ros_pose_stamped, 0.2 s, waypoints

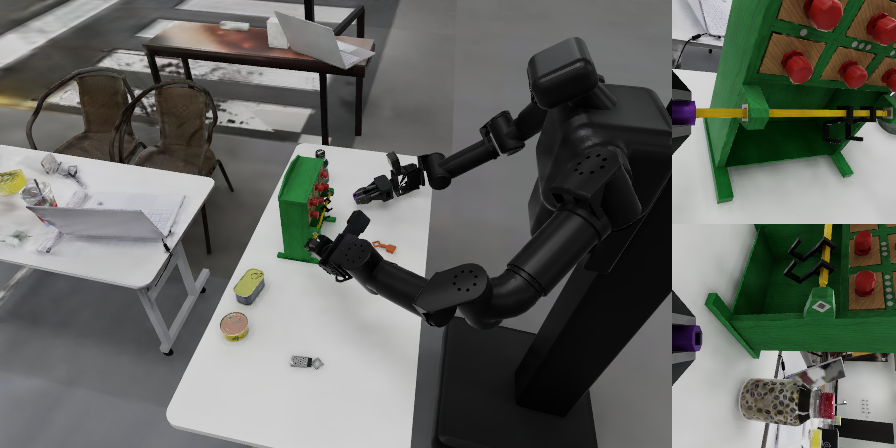R 539 -218 44, 83 52 -21, 53 -85 0, 18. L 600 135 136, 59 -56 -57, -71 -3 -71, 18. Camera 330 950 1042, 17 -70 -69, -97 -24 0
right_pose: {position: {x: 0.5394, y: -0.2182, z: 0.0440}, orientation: {x: -0.749, y: -0.213, z: -0.603, w: 0.173}}
right_gripper: {position: 0.0180}
left_pose: {position: {x: 0.5998, y: 0.1345, z: 0.1358}, orientation: {x: -0.551, y: 0.695, z: -0.457, w: 0.064}}
left_gripper: {position: 0.0181}

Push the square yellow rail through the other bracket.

right_pose: {position: {x: 0.5397, y: -0.2187, z: 0.0433}, orientation: {x: -0.748, y: -0.211, z: -0.604, w: 0.174}}
right_gripper: {position: 0.0000}
left_pose: {position: {x: 0.5998, y: 0.1263, z: 0.1358}, orientation: {x: -0.551, y: 0.695, z: -0.457, w: 0.065}}
left_gripper: {position: 0.0000}
